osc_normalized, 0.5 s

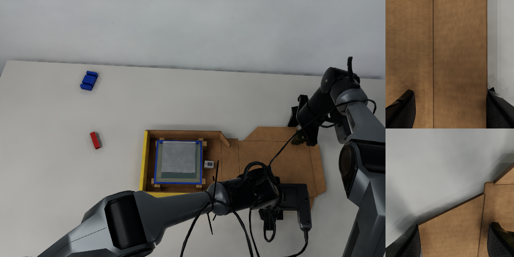R 430 -288 16, -7 17 -98, -100 -6 6, 49. L 236 -218 21, 17 -35 -92, -99 -5 -16, 50. Camera 14 -31 821, 45 3 -89, 6 -100 0

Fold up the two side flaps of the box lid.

[-0.020, 0.001, 0.045, 0.000, 0.000, 0.000, 0.00, 0.009, 0.004, 0.022, 0.000, 0.000, 0.000, -0.01]
